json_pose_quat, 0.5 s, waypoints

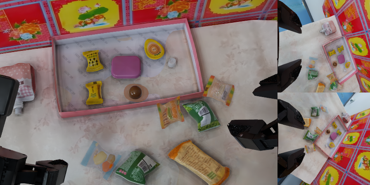R 409 -160 127, 46 41 -79, 67 -74 0, 63. L 389 201 120, 38 -17 -91, -42 -91 0, 82. Camera 171 57 790, 41 -7 -91, -16 -99 0
{"right": {"position": [0.409, -0.160, 0.127], "rotation": [0.116, -0.882, -0.341, -0.305], "gripper": 0.063}, "left": {"position": [0.389, 0.201, 0.120], "rotation": [0.045, 0.954, -0.210, 0.210], "gripper": 0.082}}

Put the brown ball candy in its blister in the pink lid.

{"done": true}
